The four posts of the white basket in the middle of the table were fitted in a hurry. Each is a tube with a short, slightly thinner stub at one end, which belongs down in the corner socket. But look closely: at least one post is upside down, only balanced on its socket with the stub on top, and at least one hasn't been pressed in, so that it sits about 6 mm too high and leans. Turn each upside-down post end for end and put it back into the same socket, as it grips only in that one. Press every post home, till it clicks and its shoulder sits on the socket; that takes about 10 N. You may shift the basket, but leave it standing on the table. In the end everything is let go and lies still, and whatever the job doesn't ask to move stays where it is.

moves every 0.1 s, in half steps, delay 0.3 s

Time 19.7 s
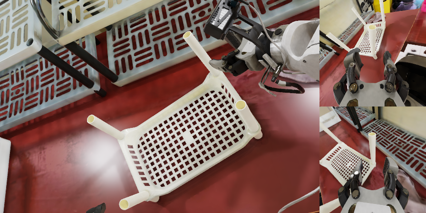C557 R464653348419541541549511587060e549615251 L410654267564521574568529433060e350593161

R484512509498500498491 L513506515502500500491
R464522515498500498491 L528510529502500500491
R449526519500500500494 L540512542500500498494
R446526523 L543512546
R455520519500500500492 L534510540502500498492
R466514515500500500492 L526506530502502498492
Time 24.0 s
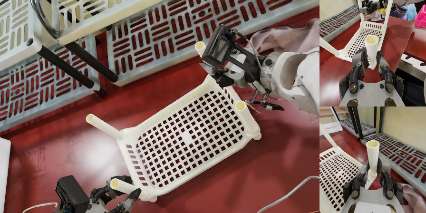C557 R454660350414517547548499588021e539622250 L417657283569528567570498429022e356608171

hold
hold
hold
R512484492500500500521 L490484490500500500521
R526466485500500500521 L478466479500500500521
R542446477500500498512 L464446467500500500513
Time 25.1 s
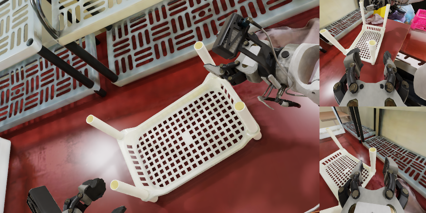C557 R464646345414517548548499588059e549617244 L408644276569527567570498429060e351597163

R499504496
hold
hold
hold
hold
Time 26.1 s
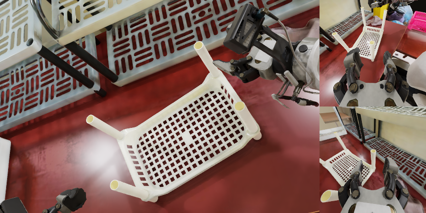C557 R468641342414517548548498588059e556612241 L405639272569528567570498429060e349589159

hold
hold
hold
hold
hold
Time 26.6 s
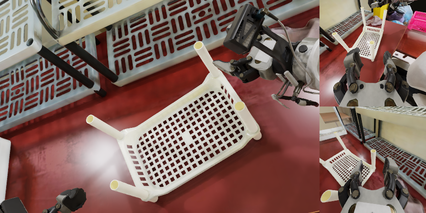C557 R468641342414517548548498588059e556612241 L405639272569528567570498429060e349589159

done
